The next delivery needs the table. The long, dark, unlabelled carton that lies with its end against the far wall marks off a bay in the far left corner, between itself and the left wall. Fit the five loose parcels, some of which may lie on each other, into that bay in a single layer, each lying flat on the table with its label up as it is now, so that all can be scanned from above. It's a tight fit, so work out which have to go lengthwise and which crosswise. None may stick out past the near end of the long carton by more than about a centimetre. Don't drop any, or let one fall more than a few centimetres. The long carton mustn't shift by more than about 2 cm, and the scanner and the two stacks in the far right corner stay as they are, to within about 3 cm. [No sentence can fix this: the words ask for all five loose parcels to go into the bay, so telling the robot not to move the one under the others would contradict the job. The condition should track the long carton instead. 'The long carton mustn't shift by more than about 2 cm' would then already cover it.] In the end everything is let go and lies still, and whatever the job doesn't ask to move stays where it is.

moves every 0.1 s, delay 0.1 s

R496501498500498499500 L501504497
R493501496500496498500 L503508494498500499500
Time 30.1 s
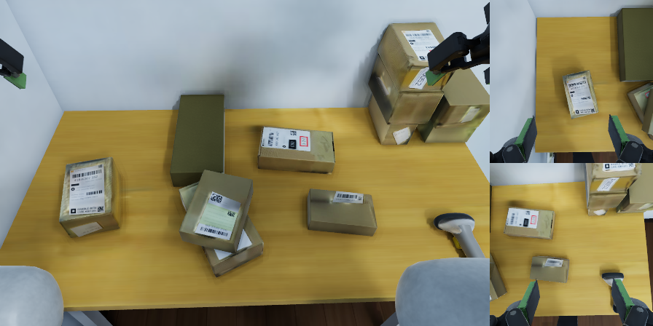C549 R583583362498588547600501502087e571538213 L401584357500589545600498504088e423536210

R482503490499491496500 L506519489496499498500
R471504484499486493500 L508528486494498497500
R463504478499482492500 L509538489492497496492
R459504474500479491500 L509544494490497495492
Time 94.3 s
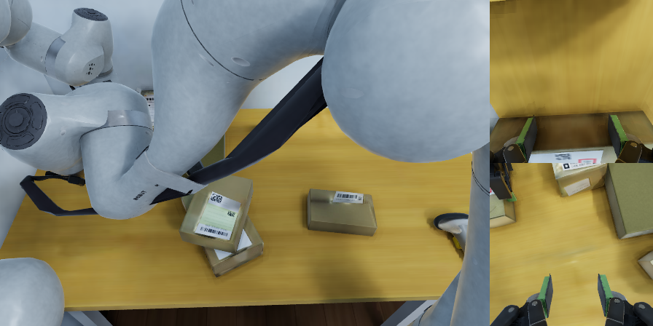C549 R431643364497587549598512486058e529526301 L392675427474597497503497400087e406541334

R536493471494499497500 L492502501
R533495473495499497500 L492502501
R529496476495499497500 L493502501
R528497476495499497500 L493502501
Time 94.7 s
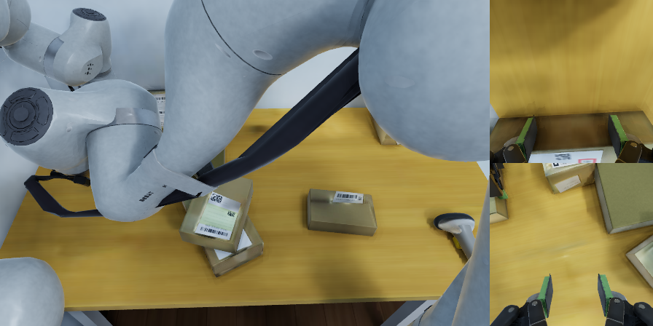C549 R434641361497588548598511485058e532523299 L391675427474597497503497400087e406541334

R527497476495499497500 L493502501
R528497476495499497500 L493502501
R529496476495499497500 L494502501
R527497477496498497500 L496501500
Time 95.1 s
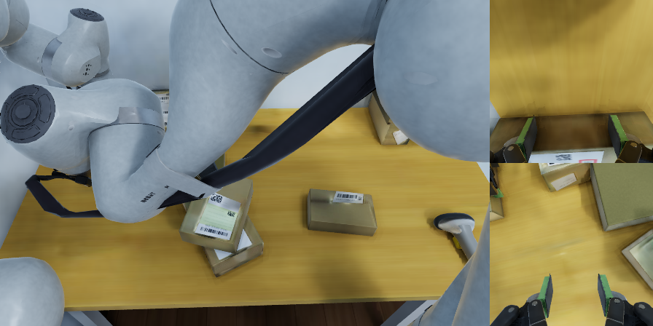C549 R436641360498588547598511485058e534522298 L390675428474597498503498400087e406542334

R525497479496498497500 L498501500
R524499480497498497500 L498501500
R522500481497498497500 L498501500
R522500482497498497500 L498501500
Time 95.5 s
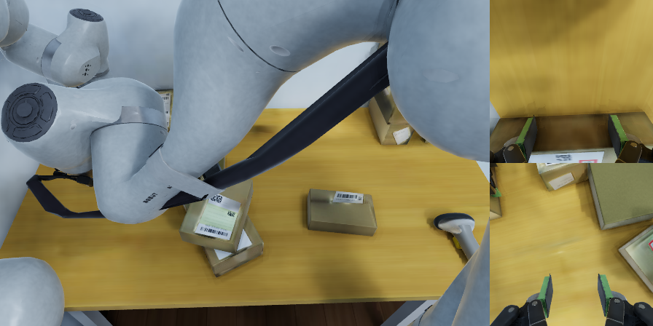C549 R437640359498588547598511485058e535522297 L390675428474597498503498400087e406542334

R521500482497498497500 L498501500
R521500482497498497500
R521500482497498497500
R521500482497498497500 L500500498
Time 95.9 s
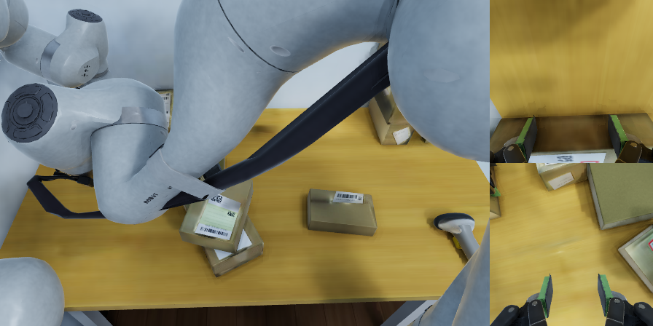C549 R437640359498589546598510485058e535521297 L389675428475597499502499400087e406542334

R521500482497498497500 L500499498
R521500484497499497500 L500499498
R519500487498499498500 L500498498
R515502492 L500498498
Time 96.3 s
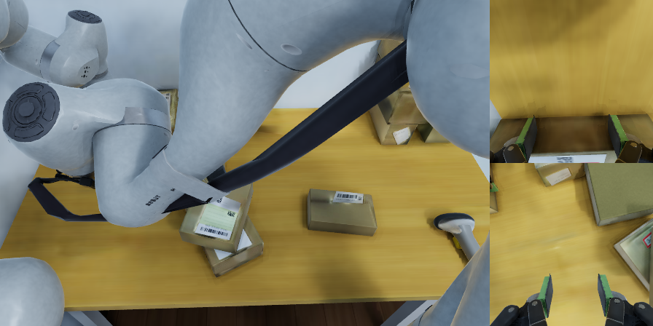C549 R440639356498589545599509486058e537520296 L389676428475597499502500400087e406542334

R511505494 L500498498
R508507495 L500498498
R506508495 L500498498
R506508495 L500498498
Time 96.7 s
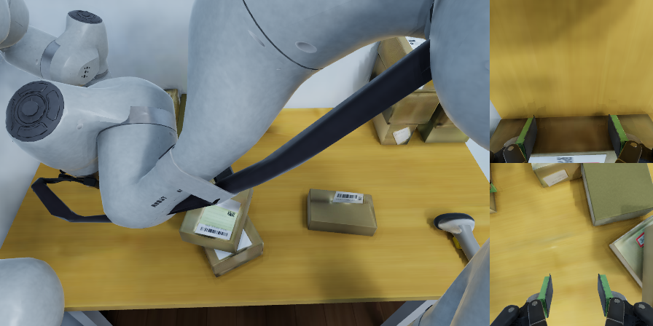C549 R441638355498589545599509486058e538519295 L389676428474597499502500400087e406542334

R505507496 L500498498
R503505498 L500498498
R502503499 L500498498
R501502499 L500498498
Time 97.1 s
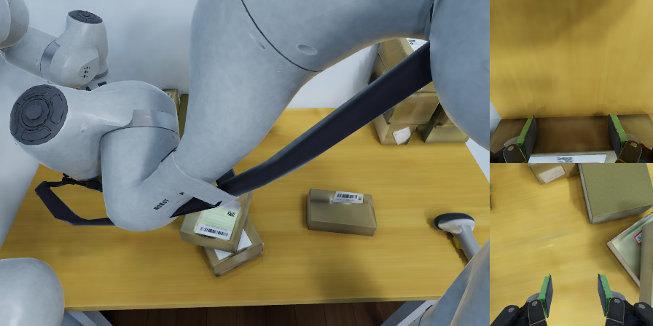C549 R442639354499590544599508486058e539519295 L389676428474597499502500400087e406542334

R501502499 L500498498
R501502499 L500498498
R501502499 L500498498
R501502499 L500498498
L500498498
L500498499
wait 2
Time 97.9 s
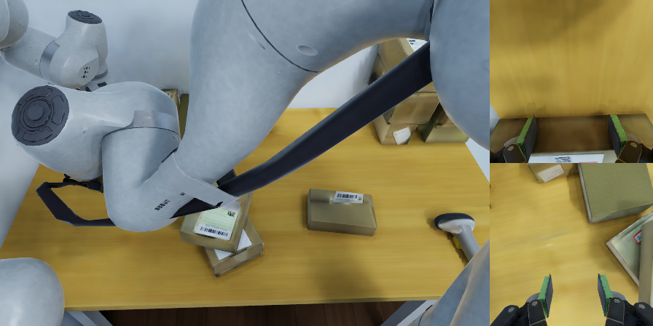C549 R442640354499590544599508486058e539519295 L389675428474597499502499400086e406541334

hold
R503497497499501500500 L502499501
R507495494 L504498501
R517488486498502499500 L509495501
R526481478497502499500 L515492500
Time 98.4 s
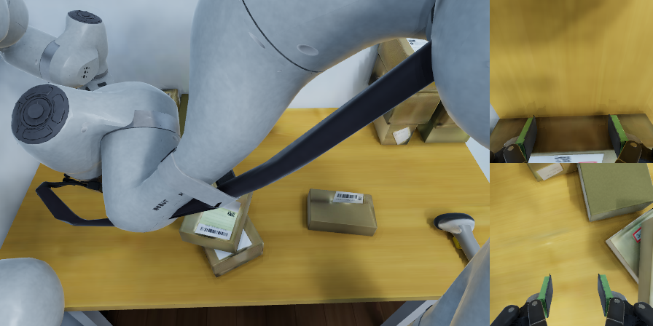C549 R443640353499591542599508485058e540518294 L389675428474597499502499400086e406541333

R525481481498502499500 L515493500
R531480478498502498500 L522489497500496500500
R537483475498503498500 L527485494500494499500
R540485472497503497500 L530483492500492499500
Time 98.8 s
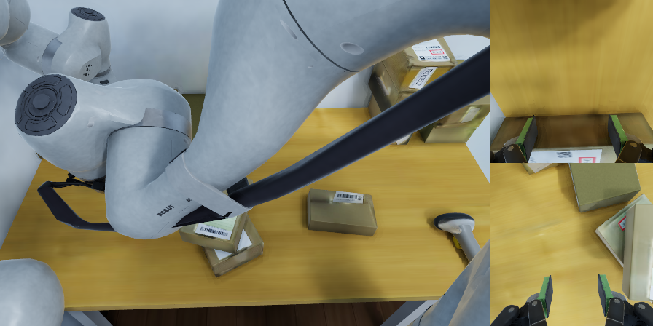C549 R449636346500593538598507483058e546515288 L392672428474597500502500400086e408539332

R542490470497503497500 L536478487500489498500
R543494470497503497500 L541475483500486498500
R542498471498503497500 L543474481500485497500
R539503473498503497500 L546474479500484497493
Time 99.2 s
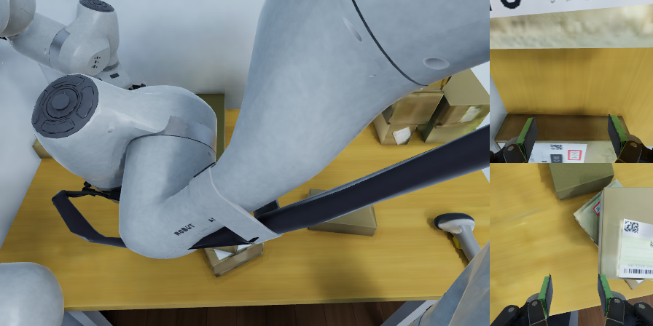C549 R460635337502594533598505480058e553512281 L401666424474597498512501401086e412535328

R535506475498503498500 L547475477500483497493
R531508476497502498500 L547476476500482497494
R521505483 L536483482499487497500
R516505485 L536484482499487497500
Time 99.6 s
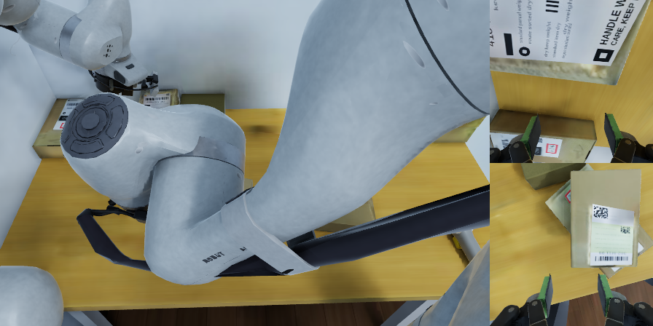C549 R469638330506595530597501477058e558511276 L412659418477597495527501404080e415529323

R513505486499501500500 L538484482500485497500
R514507484 L544483480500483498500
R513507484499501500500 L549482477500483498494
R512507485499501501500 L552481476499482498494
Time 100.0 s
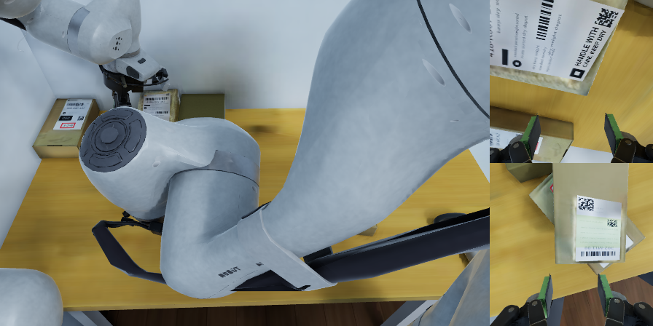C549 R474642327507596528597500477058e559510275 L421655413479597492540501408080e418526319

R511506486499502501500 L552482475499482498494
R508503488 L551484475499482498500
R505501490 L550485476500482498500
R503499492 L550487476500482498500
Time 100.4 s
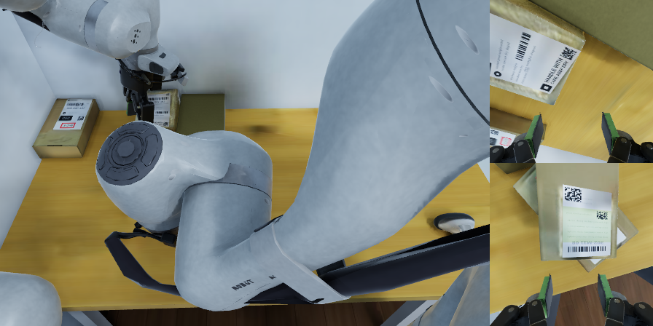C549 R477645324508596526597499476058e560510274 L433650406481598489553500415074e421523315

R501498493 L538490482500487499500
R500497494 L538490482499487499494
R500497494500502501500 L541489481499486499494
R500496494 L546488478499484499494
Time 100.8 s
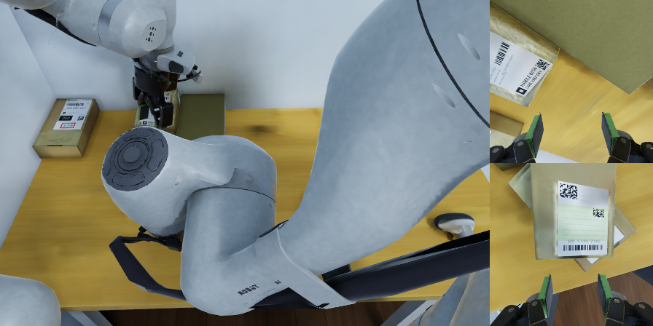C549 R478646323508596526597499476058e560510274 L444648400483598486565500424068e424521311

R499496495 L538490484499488499500
R499496495 L540490482499487499500
R499496495 L542490481498486499500
R500496495 L547490478498483499500
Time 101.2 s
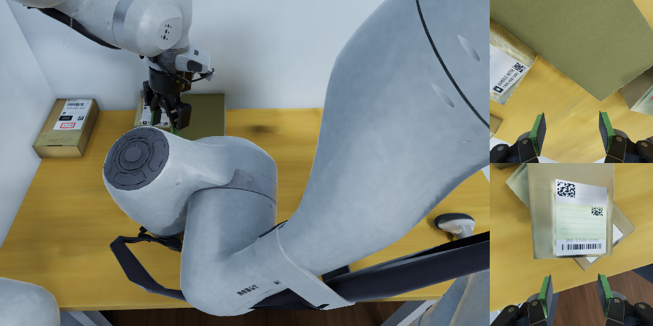C549 R478646323508596525597499475058e560510274 L452646395485598484573500432068e426520309

R500496495 L551492476498483499494
R499496495 L553493475499483500494
R499496495 L553495475498483500494
R499496495 L552497474498482500500
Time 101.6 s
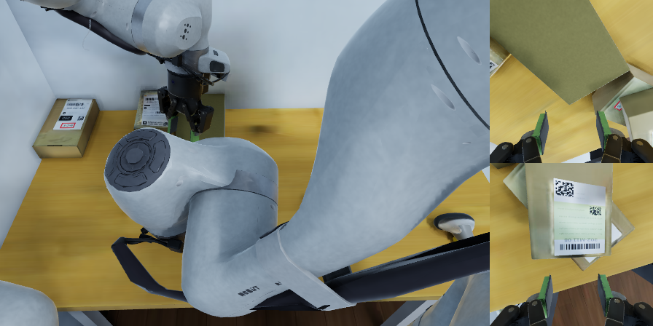C549 R479646323508596525597498475058e560510274 L465644388488597481583500444062e429519307

R498496495 L551498475498482500500
R498495495 L548499477498484500500
R498495495 L539499482498487500500
R498495496 L535499485498489500494
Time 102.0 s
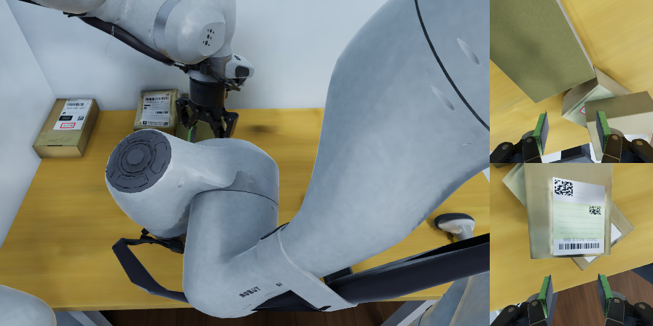C549 R479647322508597525597498476058e560510274 L478645381490597479591501459062e432519306

R498495496 L531500487498490499494
R498495496 L529500489497491499494
R498495496 L528500490497492499500
R498495496 L526500492498493499500
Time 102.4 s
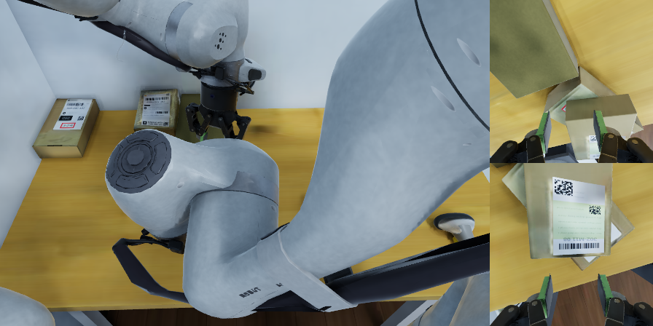C549 R479647322508597525597498476058e560510274 L483645377491597477594501466055e433519306

R498495496 L525501493498493499500
R499496498 L521501495498495499500
R501498499 L521501496498495499500
L521502496498495499500
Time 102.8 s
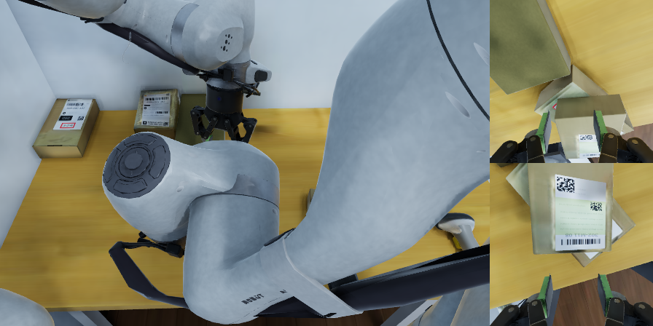C549 R478645321507596526597500476058e561510273 L486645376491597477595501470055e434519305

L523502495498495499500
L523502495497495499500
L521502496497496499500
L518502498498497499500
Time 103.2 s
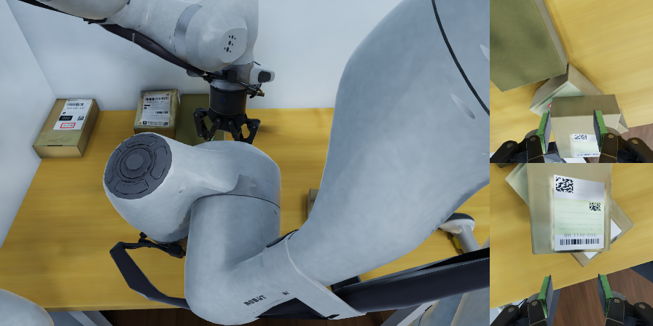C549 R479645321507596526597500475058e562510272 L488645374492597477596502473055e434519305

L516502499498498498500
L516502500498498498500
L516502500498498498500
L516502500498498498500
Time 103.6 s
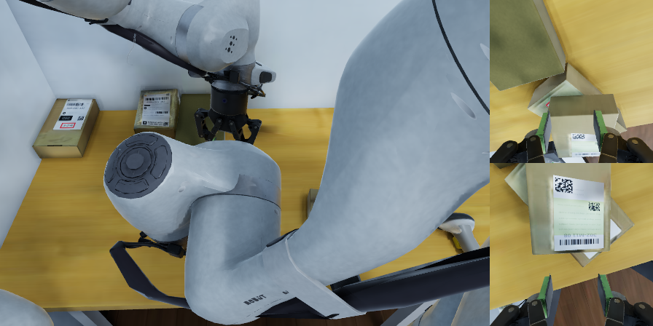C549 R479645321507596526597500475058e562510272 L488645374492597476596502473055e434519305

L515502500498498498500
L515502500498498498500
L514502501
L512502502
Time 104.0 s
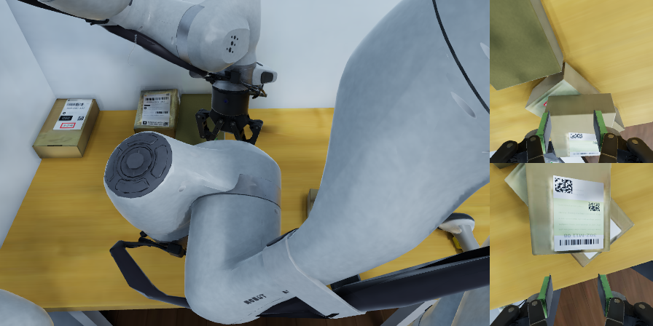C549 R479645321507596526597500475058e562510272 L489644373492597476596501473055e434519305

L511502503
L511502503
L511502503
L511502503
L511502503
L510502503
L508502504
L505502504
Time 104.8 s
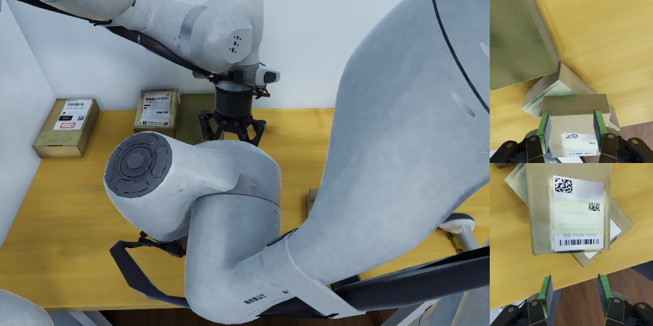C549 R479645321507596526597500475058e562510272 L491645373493597475597500474055e435520306

L502501503
L501500502
hold
hold
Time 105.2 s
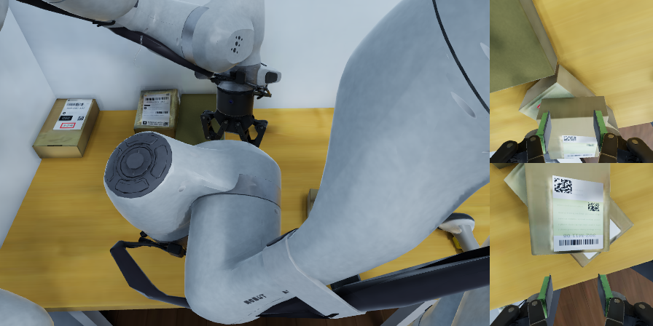C549 R479645321507596526597500475058e562510272 L492645374494597475597500475055e435520307

hold
R499504501 L500503501
R499507501 L500507500
R499519502 L499519499
R499530504 L499528498
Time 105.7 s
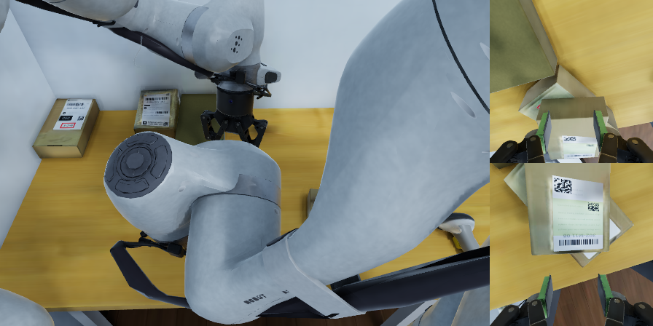C549 R479646321508596526597499474058e561510274 L492646374494596474597500475055e435521308

R499538506 L499535498
R498542507 L498538497
R498535508 L496531496
R497526509 L494522494
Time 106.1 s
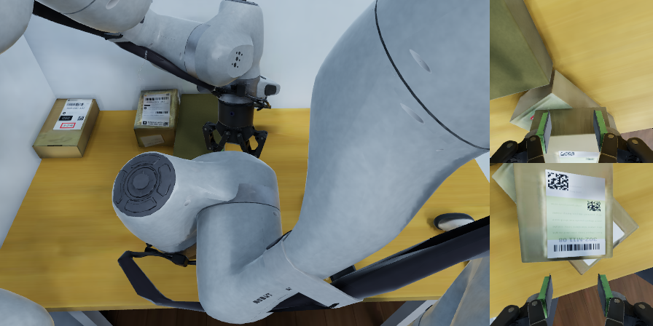C549 R480655322509596527597498474058e556511278 L492655372495596472597498476055e436523312

R496515510 L493511494503501501500
R495507512 L493504494504501502500
R494502513 L493501494504501502500
R493501513 L493500493504502501500
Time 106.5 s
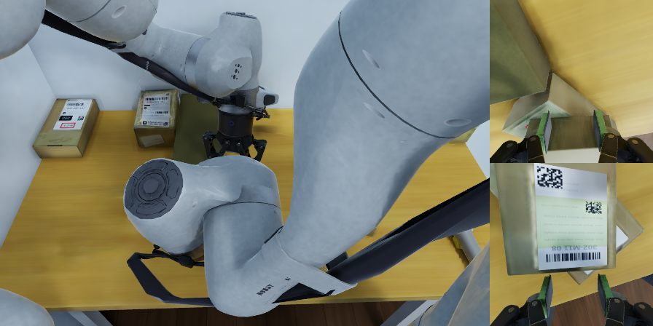C549 R481658323509596526596498474058e553512281 L492658371495595471597498476055e436525314

R495499515 L491499488503502502500
R496498517501499501500 L489499484502502503500
R498497519 L488498481501502503500
R499496520502498500500 L487496479500502503500
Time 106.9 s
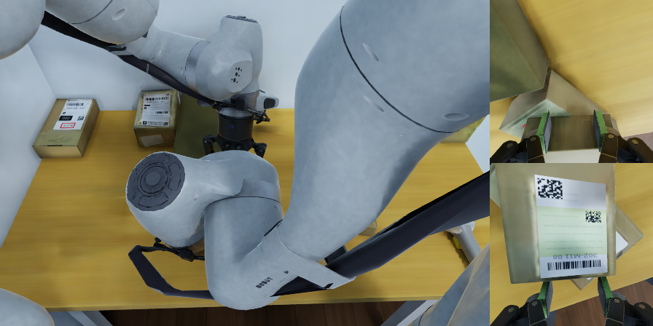C549 R482658325509596526596498472058e553512282 L492659369494595470597498476055e436525313

R500495522502498500500 L486495476499502504500
R502493525503498500500 L485495472498502504500
R502490526503498500500 L484492471498502504500
R502486527503499500500 L484489469498502505500
R502479527 L484482469498502505500
R503472526 L483475469497502505500
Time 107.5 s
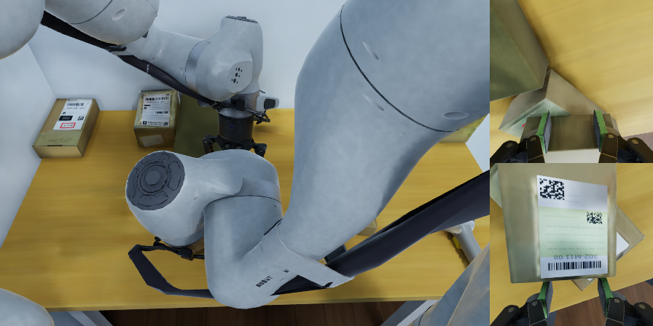C549 R481657326509596526596499473058e554512281 L492659369494595470597498476056e436524313

R504469525 L483473469497502505500
R505468524 L483474469497502505500
R505473523 L484481468496502504500
R506479523 L485488467496501504500
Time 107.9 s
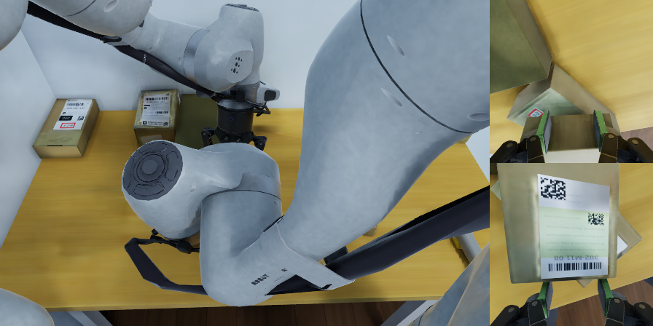C549 R480652327508596527596499473058e556511279 L491652370493596472597500475056e436522310

R506484522 L486493466495501504500
R507487522 L486496466495501504500
R507488521 L486497466495501504500
R507488521 L486497466495501504500
R507488521 L486497466495501504500
R507488521 L486497466495501504500
R501486527501499499500 L480495471495500503500
R496484532 L474494476495500503500
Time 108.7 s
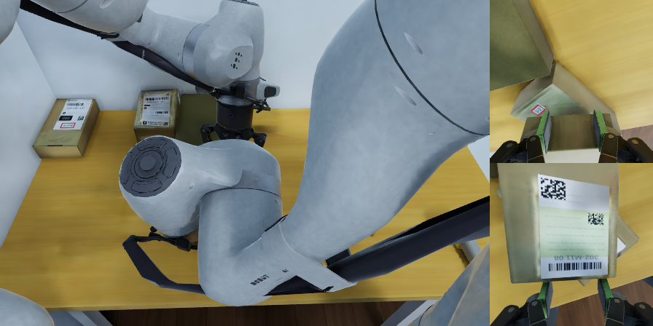C549 R480651327508596527596499474058e557511278 L491651370493596472597500475056e435521309

R486482542501497499500 L464491486495499503500
R478481550501497499500 L456488494495498503500
R478484552 L457487495495499503500
R476488555500497499500 L456486498495499503500
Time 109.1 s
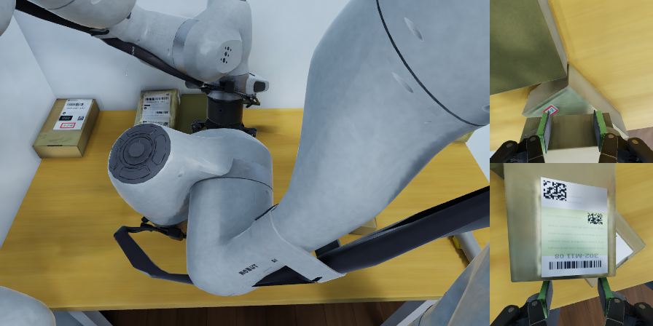C549 R476647331507596529597500477058e556511279 L485651374494596471598500479056e433521310

R475492557500497499500 L456485500495499503500
R473494558500497498500 L455485502495499503500
R470495559500497498500 L452487502495499503500
R467497559501496498500 L450489501495499502500
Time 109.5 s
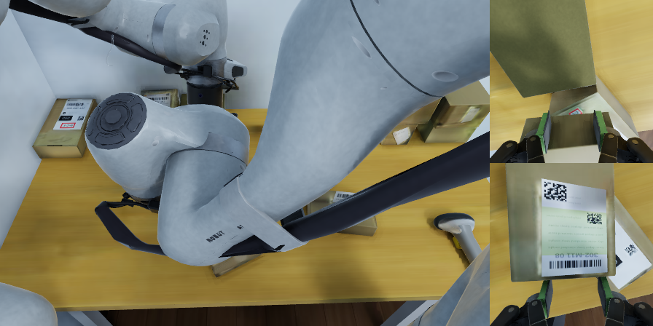C549 R466643340505596529598501481058e552513284 L473648383496596471599500484056e430522311

R467499558501496498500 L450492500495499502500
R465502556501496498500 L449495497494499503500
R464505555502496498500 L448499494494499503500
R463506553502496498500 L449501492494499503500
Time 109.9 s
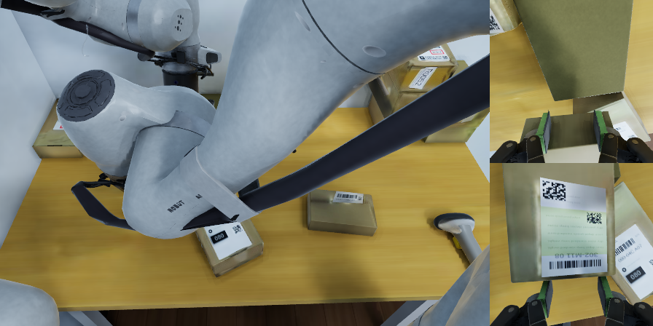C549 R455643347504596528599501485058e545516291 L460646390498596472599499488056e427522312

R461508552503496498500 L447505490494499503500
R459508550503496498500 L446508488493499503500
R457508550503496498500 L445509487493500503500
R456510548503495499500 L445512484493500503500
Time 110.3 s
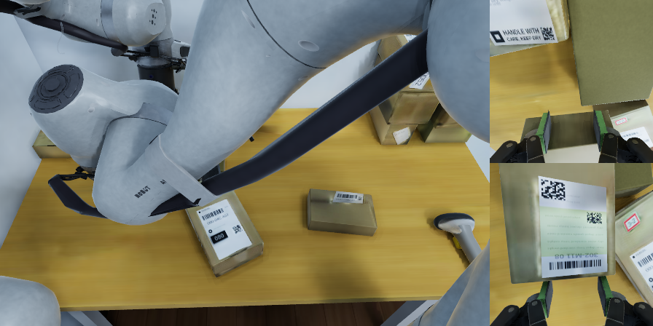C549 R445645351503596528599500488058e538520297 L449647395499596471600498493056e424522313

R456512547504495499500 L445513482494500503500
R458513545504495499500 L447514480494500503500
R459516541504496499500 L448517476494499503500
R459518538504496499500 L449521472495499503500
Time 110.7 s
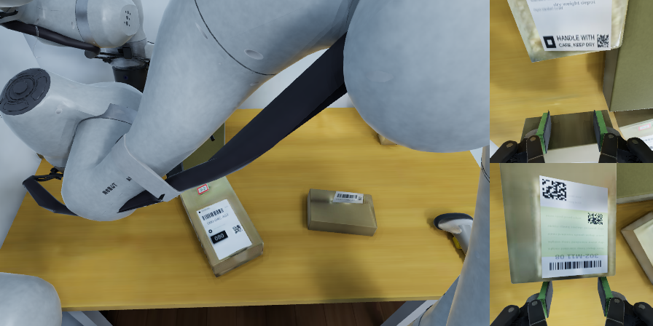C549 R432649353502596527600500494058e529527303 L433650397501595470600498497056e420524316

R460519535505496499500 L450523469495500503500
R461521531505496499500 L451526464496500503500
R461523528505496499500 L452527460496500503500
R462522527505496499500 L454526459496500502500
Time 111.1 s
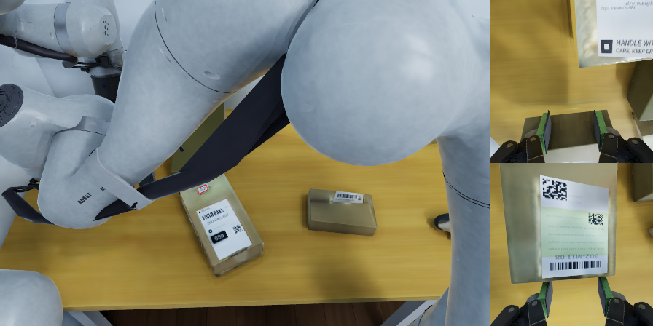C549 R421655351501596527600499498058e521535306 L421657396503595470600498502056e416525317

R464524528505496500500 L457527459496501502500
R466525529505497500500 L460529459496501502500
R474524532505498500500 L471528462495502502500
R482523535505499500500 L480527465495503502500
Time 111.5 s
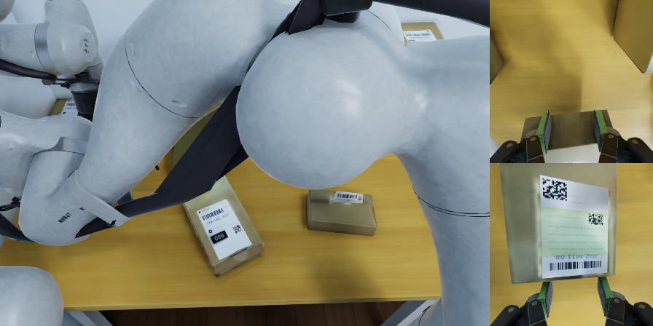C549 R412663348501596527600499502058e514542307 L410664392504595470600498506056e413526319

R489520538506500500500 L488524468495504502500
R493517540506500501500 L492522469495504502500
R494514538506500501500 L493520470495504503500
R494512537506500502500 L493519471495504503500
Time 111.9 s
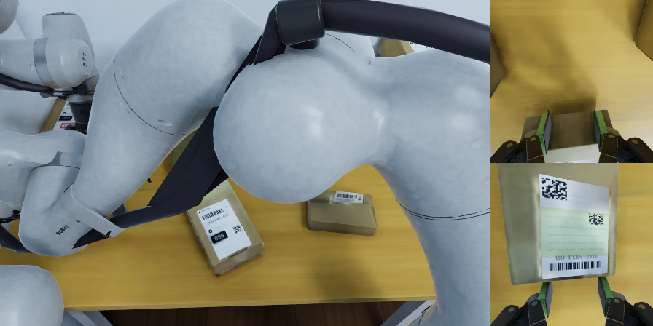C549 R411669348502596526600497503058e511547308 L409669392504595470600497507056e412528321

R493509534505501503500 L493515474496504503500
R492507532505501503500 L493511477497504503500
R492504529504501503500 L493507480498504503500
R491503526504501503500 L493505483498504503500
